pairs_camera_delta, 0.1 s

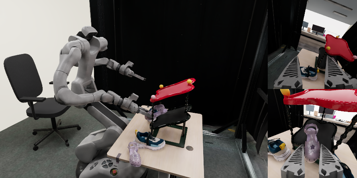R 128 195 1290, 90 41 14, 6 21 -98, 71. L 90 -89 1527, 89 43 -16, -19 2 -98, 119. Camera 786, 0 -94 -34

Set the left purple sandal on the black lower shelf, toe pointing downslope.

R: position x=+23 y=-2 z=-12 rotation rx=+2.4 ry=+9.4 rz=+2.3 grip=-7
